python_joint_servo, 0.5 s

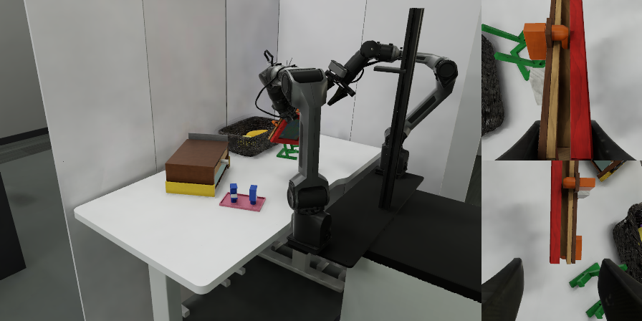R joints 24 56 -57 15 59 -61, 216 -165 294, 45 45 -77, 89 -25 38, 50. L joints -36 93 -78 -31 49 95, 281 -21 245, 12 -65 -75, -89 26 -37, 26. Camera -441 1112 636, 59 -71 -38, -77 -64 1
right.servo_j([0.417, 0.974, -0.994, 0.264, 1.029, -1.059])
right.gripper.move(0.050)
left.servo_j([-0.631, 1.617, -1.357, -0.539, 0.861, 1.654])
left.gripper.move(0.026)

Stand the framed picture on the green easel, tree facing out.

right.servo_j([0.499, 1.079, -0.937, 0.221, 0.864, -0.992])
left.servo_j([-0.631, 1.619, -1.357, -0.539, 0.861, 1.654])
left.gripper.move(0.000)
